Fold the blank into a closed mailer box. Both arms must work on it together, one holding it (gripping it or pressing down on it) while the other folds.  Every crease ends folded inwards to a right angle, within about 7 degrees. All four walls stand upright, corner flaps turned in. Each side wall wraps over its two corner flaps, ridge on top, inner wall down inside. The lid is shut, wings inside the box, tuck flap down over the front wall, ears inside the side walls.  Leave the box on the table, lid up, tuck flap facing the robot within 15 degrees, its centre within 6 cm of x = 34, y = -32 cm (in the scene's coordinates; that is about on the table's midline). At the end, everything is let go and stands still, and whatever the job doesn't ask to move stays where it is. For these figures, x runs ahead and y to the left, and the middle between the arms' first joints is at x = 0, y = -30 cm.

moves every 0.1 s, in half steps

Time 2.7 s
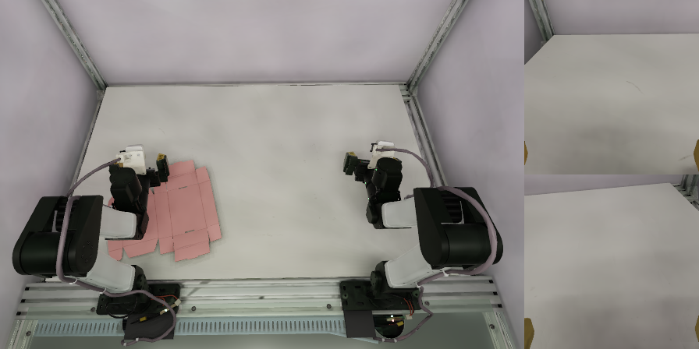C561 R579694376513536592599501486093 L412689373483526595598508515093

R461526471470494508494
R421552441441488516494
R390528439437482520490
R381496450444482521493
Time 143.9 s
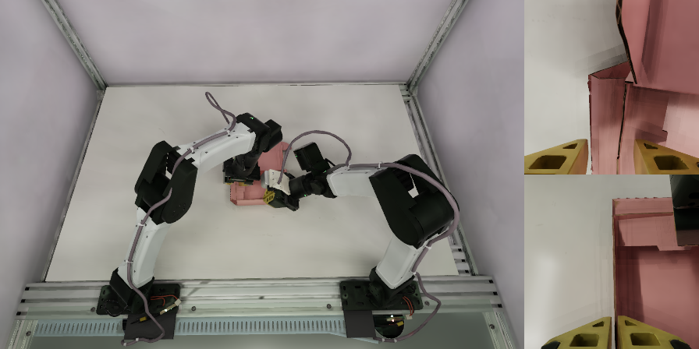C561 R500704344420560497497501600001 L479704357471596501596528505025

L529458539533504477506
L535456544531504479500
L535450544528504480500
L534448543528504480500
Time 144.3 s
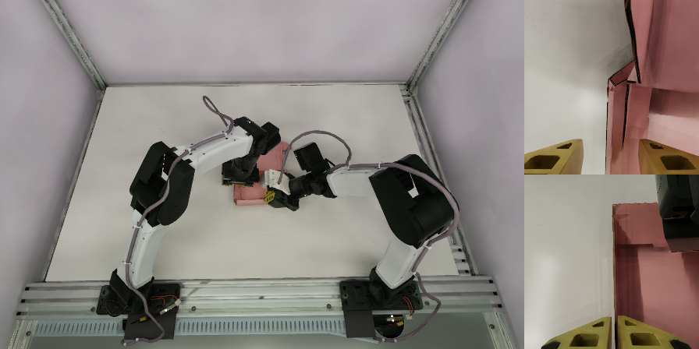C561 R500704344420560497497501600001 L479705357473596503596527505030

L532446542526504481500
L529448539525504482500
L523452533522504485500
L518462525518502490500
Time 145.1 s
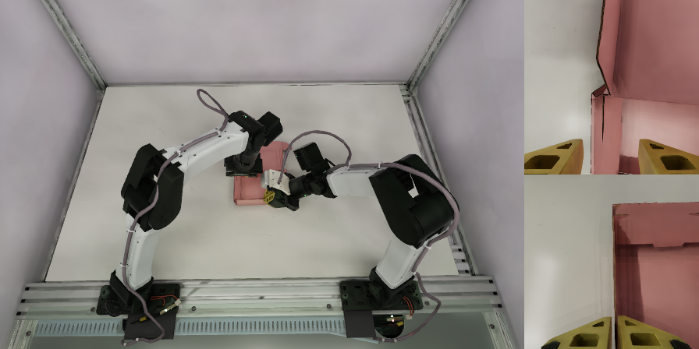C561 R500704344420560497497501600001 L483698363481597516598518506030

L497506500
L499506499
L499508499
L497508497
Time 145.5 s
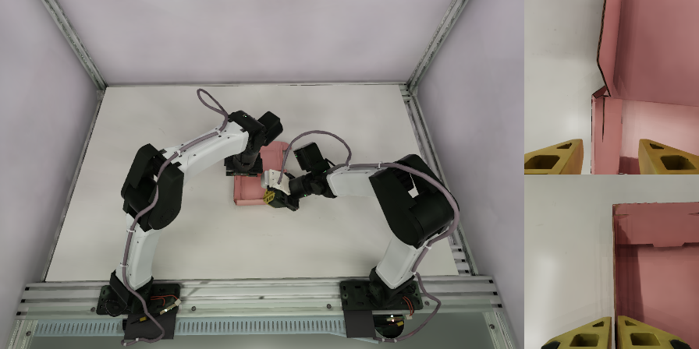C561 R500704344420560497497501600001 L483698363481597516598518506030

L497508497
L497508497
L497508497
L497508497
L497508497
L497508497
L497508497
L497506497
L500506492487502488500
L504504484477504475500
L502502480471504467500
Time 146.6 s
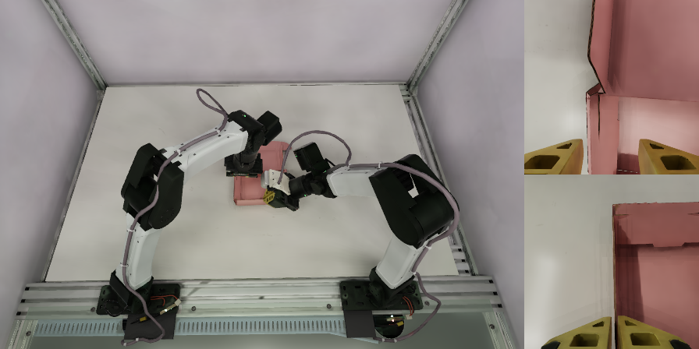C561 R500704344420560497497501600001 L483699362485598512599515504030

L495498482469502463500
L493492490476498461505
L497484500485498461505
L509474508508496463505
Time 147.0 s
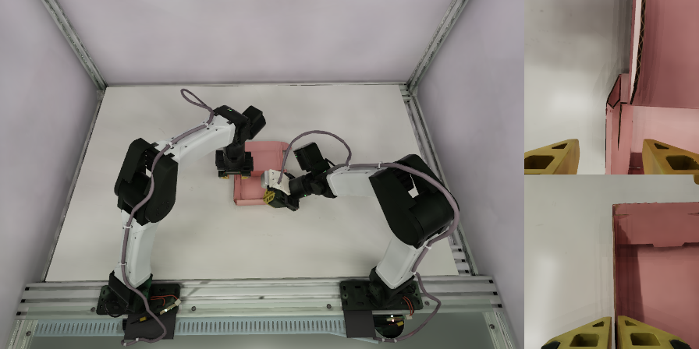C561 R500704344420560497497501600001 L479702362494600500600506504034

L517466514530494465500
L524458507542494468500
L531452511546494466500
L534454511547492468500
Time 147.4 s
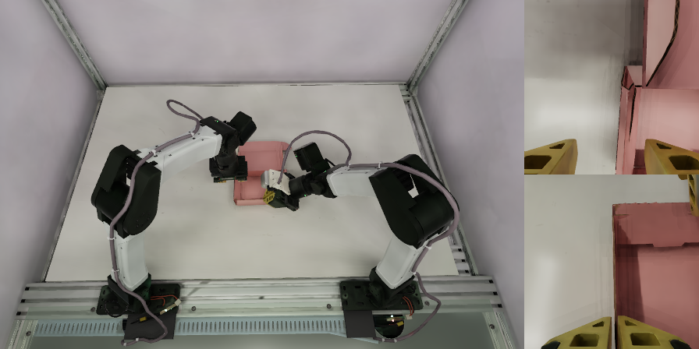C561 R500704344420560497497501600001 L478701359504599511600496506036

L530460509547492471500
L523464508538492478506
L519464512529492481506
L517466514524494484500
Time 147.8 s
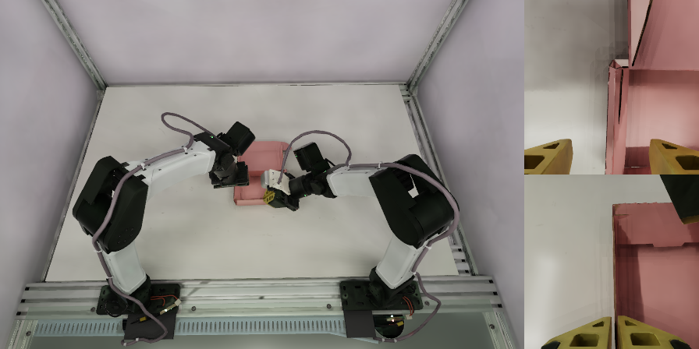C561 R500704344420560497497501600001 L479701357508597522599490506042

L510470504519494485500
L508472497517496485500
L508468500515496487500
L511466505514496486500
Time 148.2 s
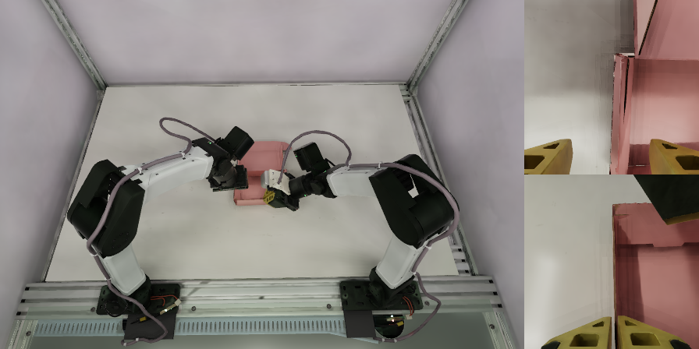C561 R500704344420560497497501600001 L479702356509597524599489505042

L513466510514496486500
L512468508512496487500
L512468508512496487500
L510468507512496487500
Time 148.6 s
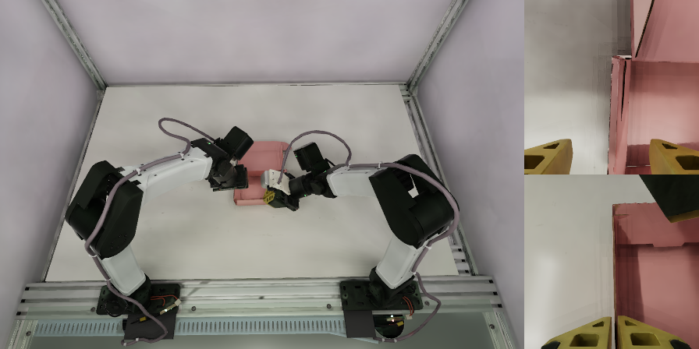C561 R500704344420560497497501600001 L479701356510596526599488506042

L510472507511496488500
L509482505507498493500
L507494504
L503504500
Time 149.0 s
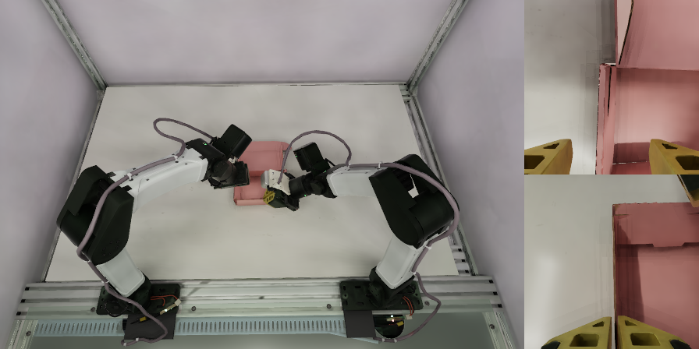C561 R500704344420560497497501600001 L480697357514594531598483507042

L500504500
L500504500
L499504499
L500504500
L499504499
L500504500
L500504500
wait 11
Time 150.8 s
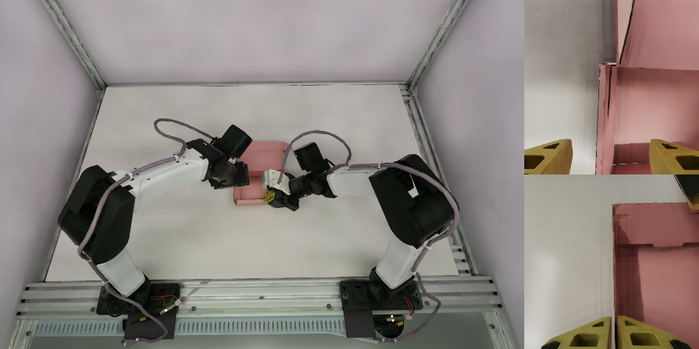C561 R500704344420560497497501600001 L480698357514594530598483507042

hold
hold
L497512503510500512500
L496524507519500526500
L499536504519500529494
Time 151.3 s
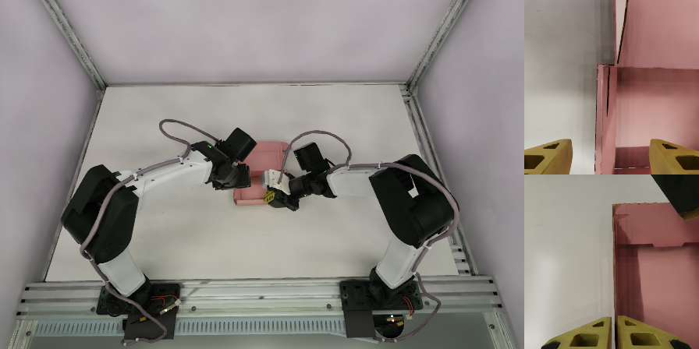C561 R500704344420560497497501600001 L481699357509594534599489504041

L496540504513500524494
L490536504509498517500
L487528505507496513500
L492524500504496510495
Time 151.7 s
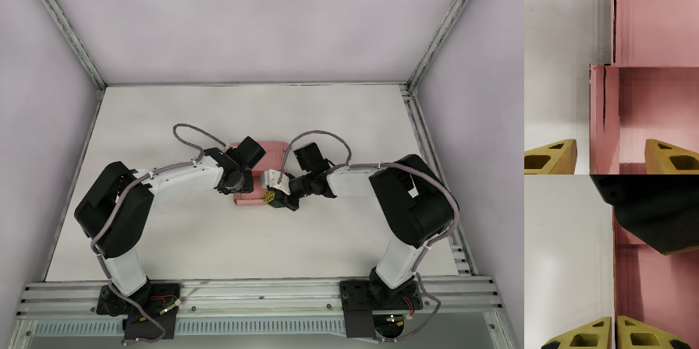C561 R500704344420560497497501600001 L482704357501593536600497503036

L491524497503498508495
L493526496502496507500
L491526497502496507500
L491522495502496504500
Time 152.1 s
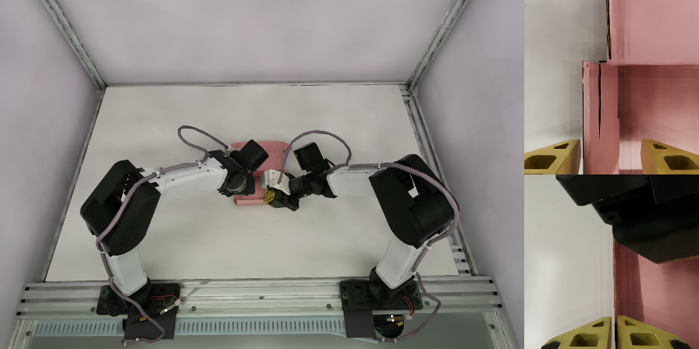C561 R500704344420560497497501600001 L482706357500593536600500502032

L490518496502498504493
L489512495500498503493
L490510496500498503490
L490510496500498503493
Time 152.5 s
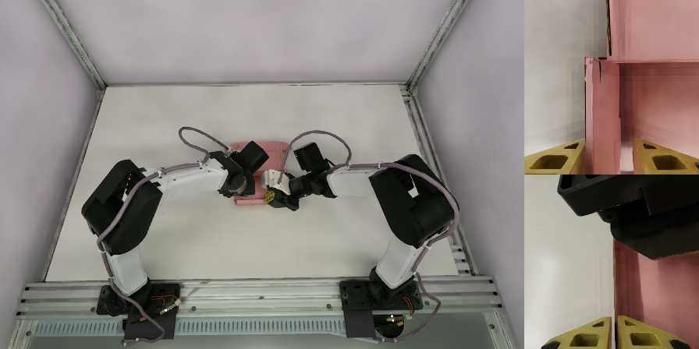C561 R500704344420560497497501600001 L482707357499593536600500502021

L490510496500498503493
L490508496
L490506496500498503494
L493502499
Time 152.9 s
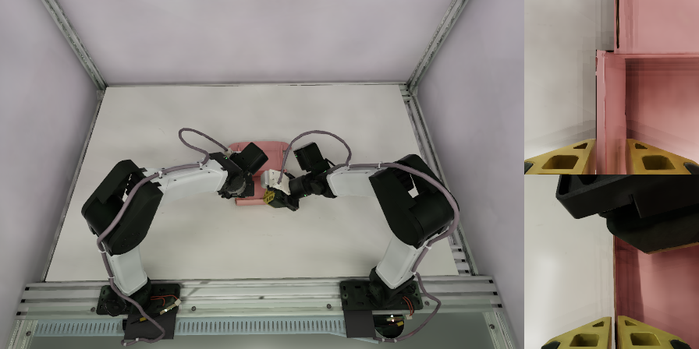C561 R500704344420560497497501600001 L481708356498593536600501502014

L496500502
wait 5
L500498500
L500496500
L500496500500498500495
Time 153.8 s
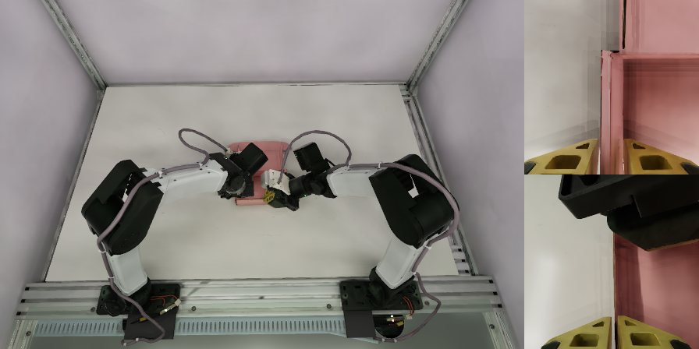C561 R500704344420560497497501600001 L481708356497593536600502503011

L500496500500500500495
L503496500500500500495
L503494500500500500495
L503494500
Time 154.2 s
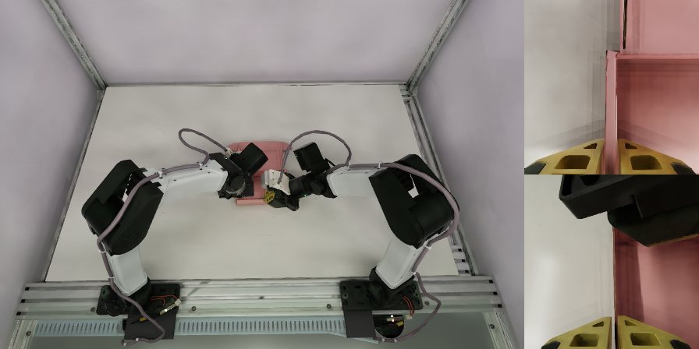C561 R500704344420560497497501600001 L481708356497593536600502503005

L503494500
L503494500500500500507
L503494500
L503494500
L503494500
L503494500
L504494501
L504494504
L506494503
L504496501
L504498501
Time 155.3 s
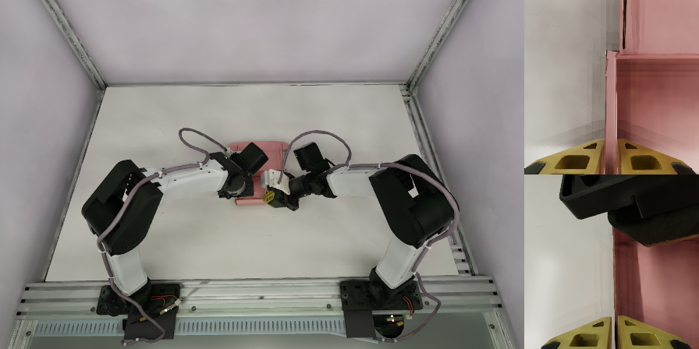C561 R500704344420559497497501600001 L480708356496593536600502504005

L504498501
hold
hold
L504498501
L504498501
hold
hold
hold
L504500501
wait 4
L503500500501500499514
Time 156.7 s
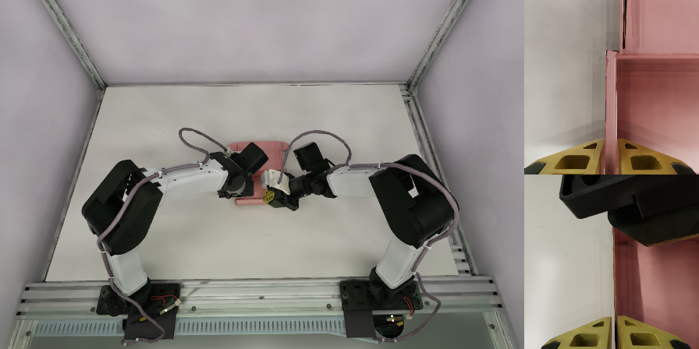C561 R500704344419559497497501600001 L480708356496593536600503504005

L501500501501500499505
L494506492496502502509
L481516476489502506505
L478494468475504506505
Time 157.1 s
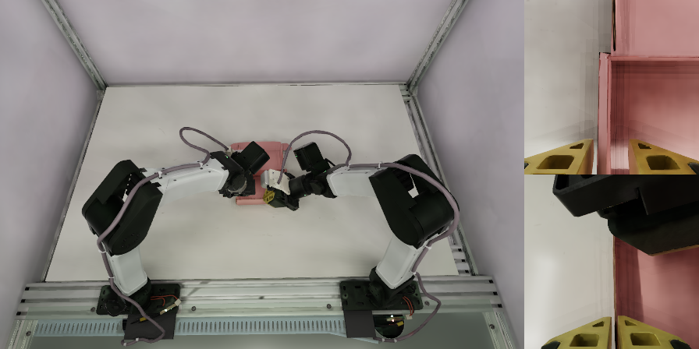C561 R500704344420560498498501600001 L482707357498593537600501504018

L472474460459504508500
L477458469455502507496
L478460479452502504495
L480486481460504504492
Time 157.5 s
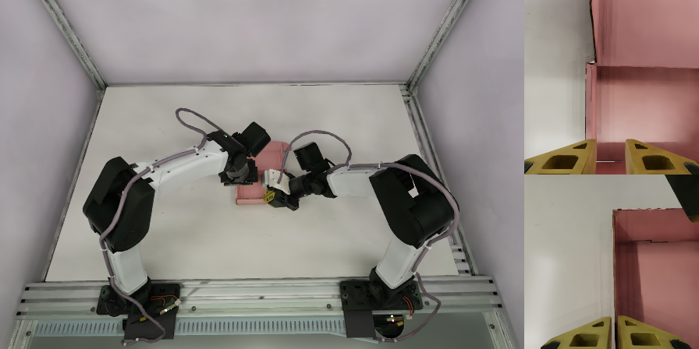C561 R500704344420560498498501600001 L485697358502596527600497504015

L471514472465504511494
L462530467469504515500
L467530474473504513500
L471524484482504510500
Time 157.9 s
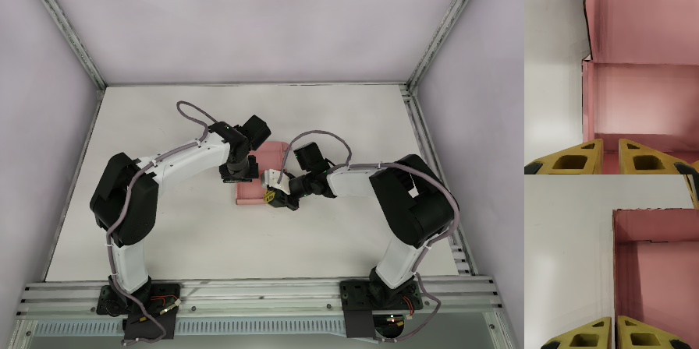C561 R500704344420560498498501600001 L485696358503598519600496505007

L470522488486504509500
L470524485488504510493
L470524485488504510493
L471524484488504510500
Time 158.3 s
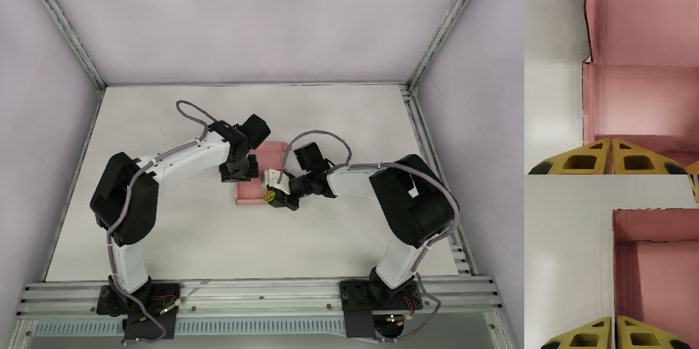C561 R500704344420560498498501600001 L485696358503598519600496505000

L471524484488504510500
L471524484488504510500
L471524484488504510500
L471524484488502510500
L476522482489502509500
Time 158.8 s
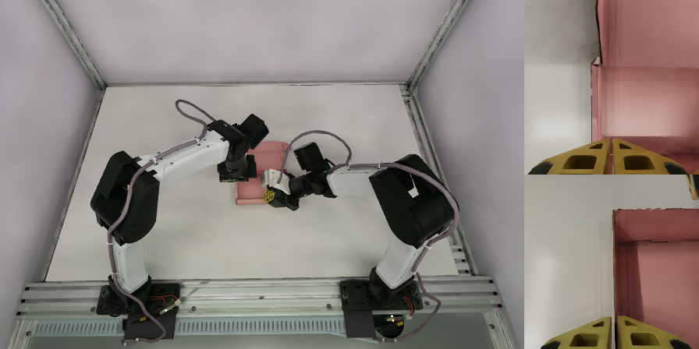C561 R500704344420560498498501600001 L483697358501599517600498504000

L483516483490502507500
L491510486493502504500
L497504494
hold
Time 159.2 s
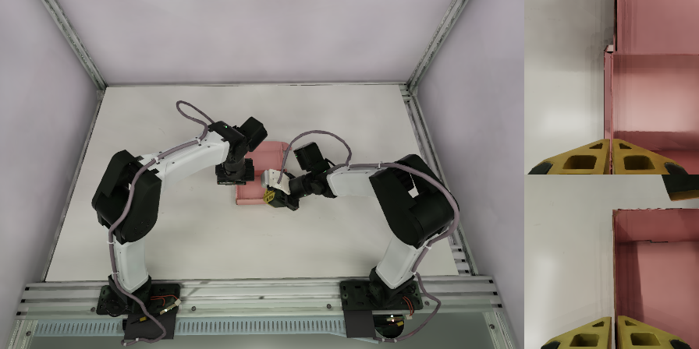C561 R500704344420560498498501600001 L481699356499599513600501503000

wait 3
L500504503
L500508503501498499500
L500510503
L500510503
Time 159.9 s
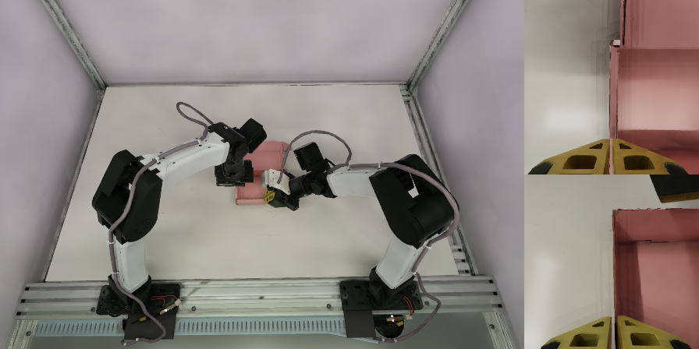C561 R500704344420560498498501600001 L481700355497599512600502503000

L504504507
L506500508
L509498511504500496500
L510498512506500494500
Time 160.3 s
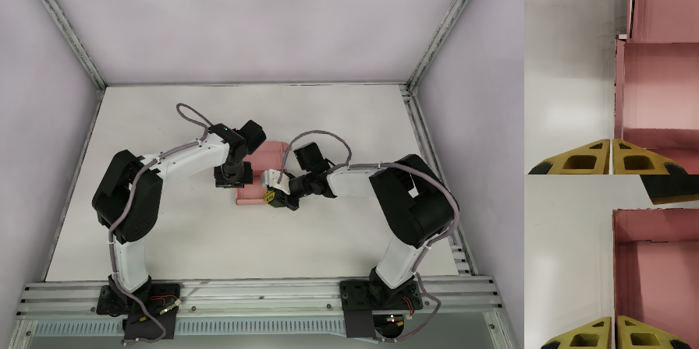C561 R500704344420560498498501600001 L480701355497599511600503503000

L510496512507498496500
L510496512507500496500
L509496511506500497500
L507496510
L506498508
L504498507
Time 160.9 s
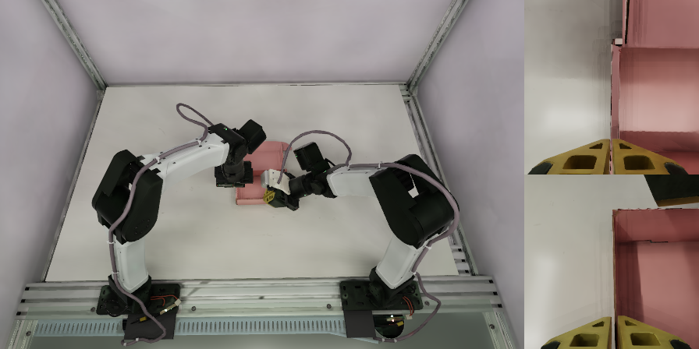C561 R500704344420560498498501600001 L481701355498599512600502503000

L503498506
L502498504
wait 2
L502500504
L503504503
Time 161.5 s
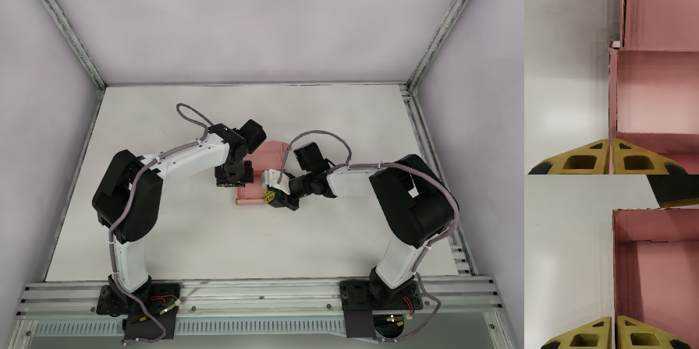C561 R500704344420560498498501600001 L481701356498599512600502503000

L503504503
hold
hold
hold
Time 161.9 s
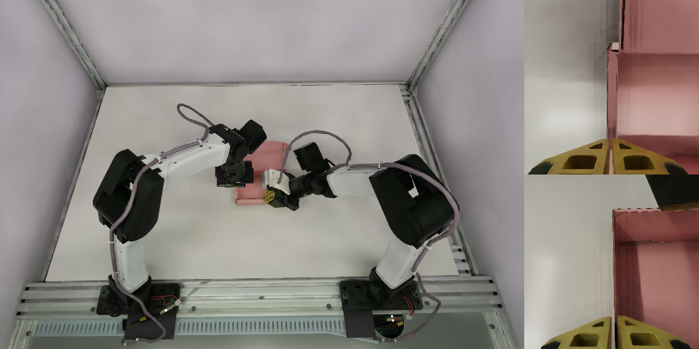C561 R500704344420560498498501600001 L481701356498599512600502503000

hold
hold
hold
L501502501
hold
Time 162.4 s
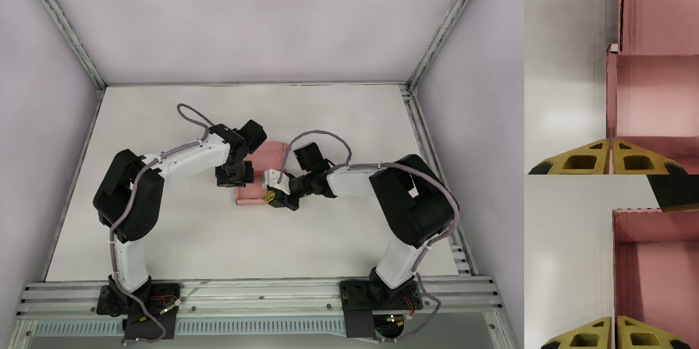C561 R500704344420560498498501600001 L481702356498599512600501503000

hold
hold
hold
hold
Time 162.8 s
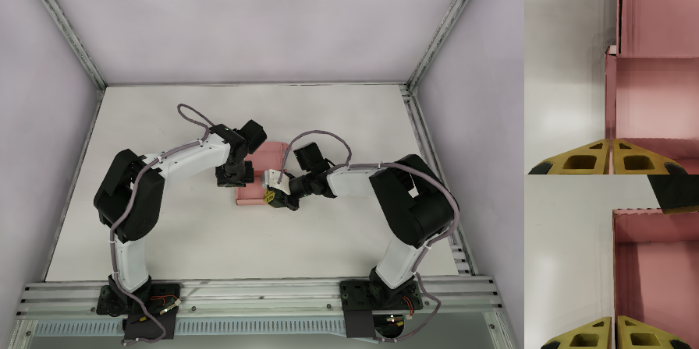C561 R500704344420560497498501600001 L481702356498599513600501503000

hold
L497500500
L499502499
hold
hold
L497502497
L497502497
L497502497
L497502497
L497502497
L497502497
L498502496
L497502497
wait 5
L496498493
L493494490496500502500
L497476494497500500500
L500460500501500499500
L501460499
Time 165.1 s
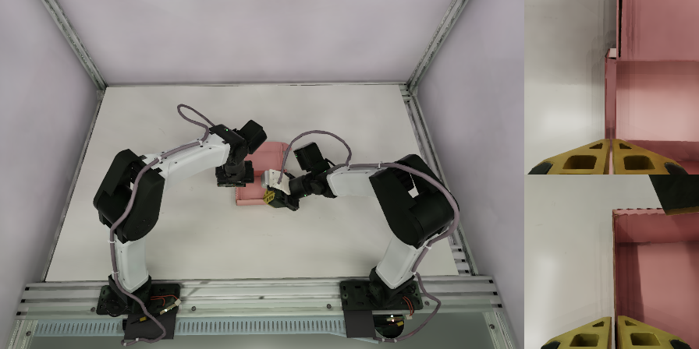C561 R500704344420560497498501600001 L481702356498599513600502503000

L503462500
L503462503
L504462504
L504464504
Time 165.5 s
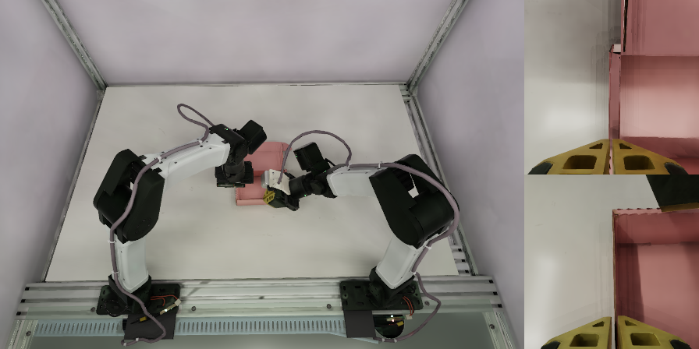C561 R500704344420560497498501600001 L481701356497599512600502503000

L506464506
L503468506
L501474501
L500484500
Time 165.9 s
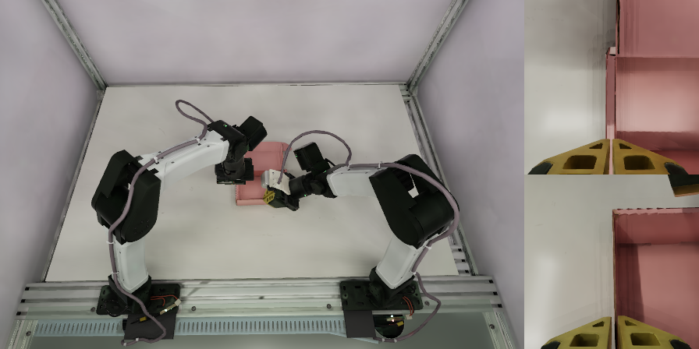C561 R500704344420560497498501600001 L481698356498599513600501503000

L500490500
hold
hold
hold
R500500500501500501514 L499482510504504473500
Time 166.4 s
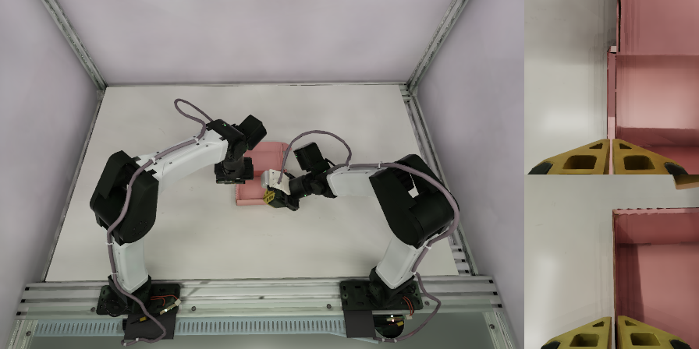C561 R500704344420560497498501600002 L481697356499599514600501503000

R499500499500500500509 L496464518506510448500
R499498499500500500513 L475452523510512435500
R500498500501500501505 L465446533515514432500
R501500496499498499512 L485472536524532446500
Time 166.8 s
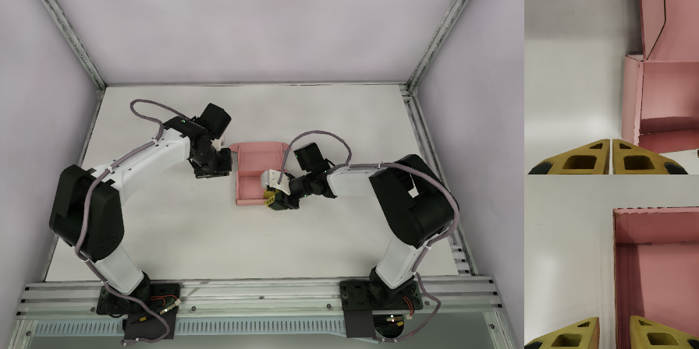C561 R501704344420560497498502600017 L471688359521596518597478503000

R504502493496498499509 L506496534532550461500
R507478496494502497505 L525514532536562471500
R510452498493504496500 L528514532540564472500
R506436514496518496500 L521506536543562472500
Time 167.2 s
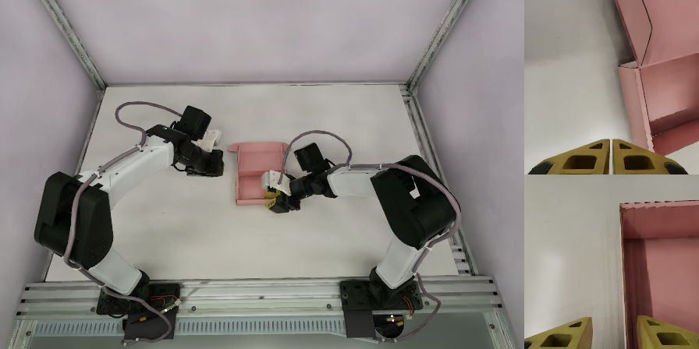C561 R501704343421561495498504600024 L469690360534592521593470481000

R501422531500534497500 L518498536545562471500
R495434545504552496500 L519494535546562469500
R498454551501566493500 L519496532546564469500
R498476542498570490505 L518498528546564469500
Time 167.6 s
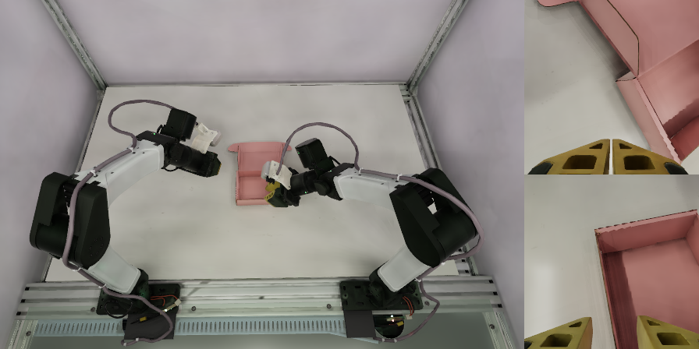C561 R502697345424564509518508598025 L468692364549583525581467451000

R504488540497572489505 L518500528546564469500
R505484544498574490505 L516506524545564471500
R505476547503576491500 L515514519542564471500
R505472547504576493500 L513526515538564472500
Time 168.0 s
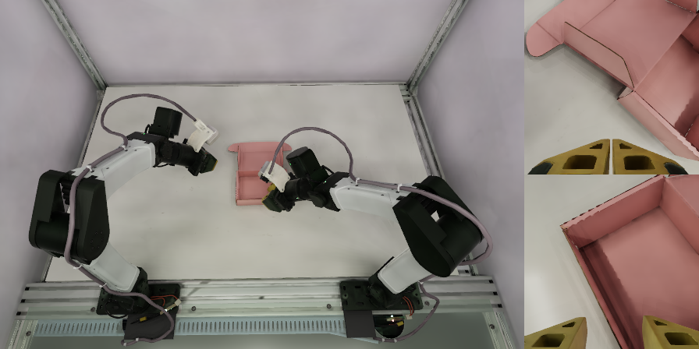C561 R502699346434572523543511589030 L467690368562574526564472429000

R508472546507576493500 L512530511536564474500
R510472545507576493505 L512526511538564472500
R511468544507578493505 L512516514540564469500
R511464544505578491505 L510508518539564468500
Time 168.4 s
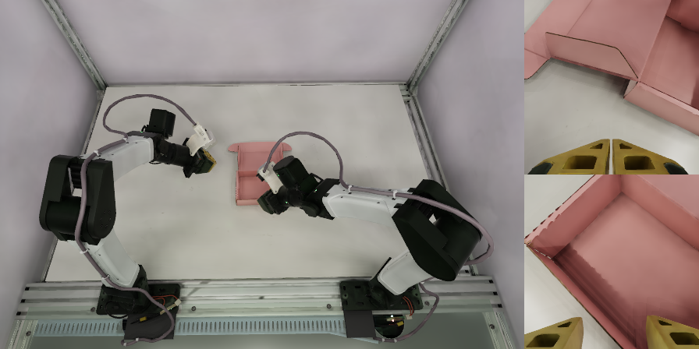C561 R502701347451578540571509570035 L466694371573566517538482409000

R510462545505578491500 L507508510536562468500
R511468544504576490500 L506512511533558468500
R518484536500576486500 L503516511530554468500
R525492529497576483500 L517532517523538470500
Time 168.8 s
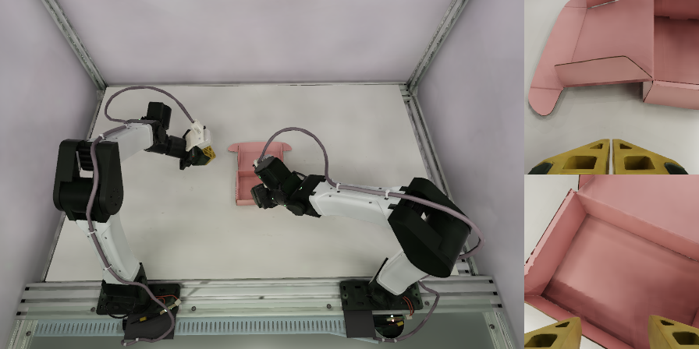C561 R500698350469580550589507545037 L465695377581558509512499401000

R525490526498576482500 L530548521516524468500
R518484528501572484506 L547568506505514469500
R512482528504568484506 L557580504502508469500
R506494534505554489513 L551572490497508475500
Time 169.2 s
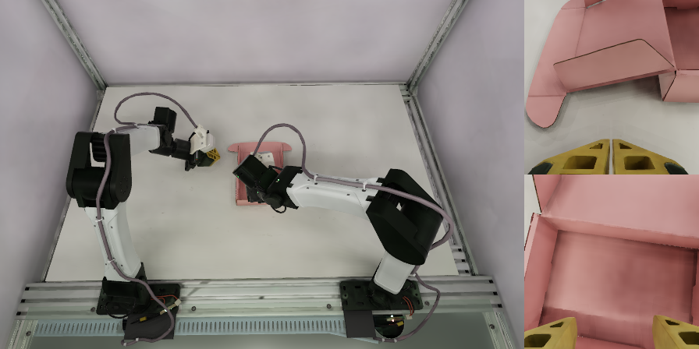C561 R498698352488584553598503517044 L468703379585552507506503400000

R502504538508542491510 L543558478491508478500
R508510532510526490509 L528536480491506480500
R509508528510516490505 L519526480490504482500
R510494524513510493500 L515526478488504483500
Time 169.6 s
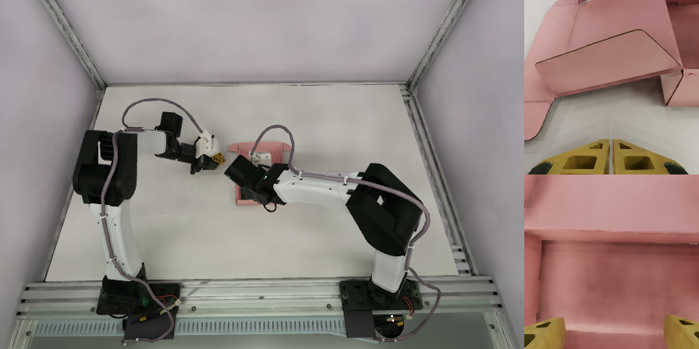C561 R498702354495585552600501508056 L471706379586551507506504400000

R509484525514510494500 L515526478487504482500
R508482524513510495500 L516526477487504482500
R508482524513508495500 L516526477488504483500
R508482524513508495500 L515526476488504483500
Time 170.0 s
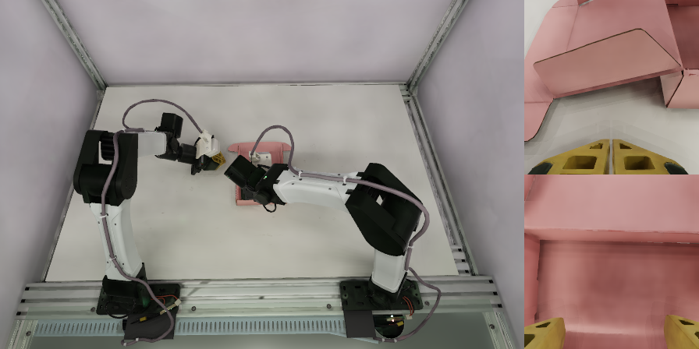C561 R498702354496585552600501507056 L471708378587549506506502400000

R506482522513508495500 L512522478488504486500
R505482521513508495500 L511508486493504487500
R505486515510506496500 L508494497498504490500
R507494510506504497500 L506490500500502494500
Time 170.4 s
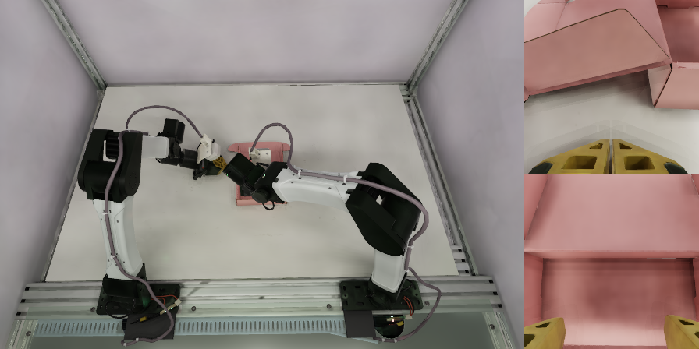C561 R498699357498582556600500504056 L472710376589545503504498400000

R507502504 L503496500
R506504500
R503504497
R501504496
